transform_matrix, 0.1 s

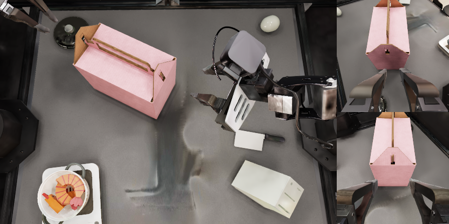R 63 -69 243, 35 69 -63, 89 -45 0, 49. L 216 260 224, -32 -63 -70, -89 46 0, 21. Camera -107 -8 698, 24 1 -97, -1 -100 -1
right matrix: 0.282 0.892 0.354 0.063 0.562 -0.453 0.692 -0.069 0.777 0.003 -0.629 0.243; gripper: 0.049
left matrix: -0.323 -0.890 -0.322 0.216 -0.624 0.456 -0.634 0.260 0.711 -0.004 -0.703 0.224; gripper: 0.021

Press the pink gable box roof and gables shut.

right matrix: 0.282 0.893 0.351 0.061 0.572 -0.450 0.686 -0.071 0.770 0.007 -0.638 0.238; gripper: 0.050
left matrix: -0.304 -0.887 -0.348 0.217 -0.585 0.462 -0.666 0.242 0.752 0.001 -0.659 0.212; gripper: 0.022
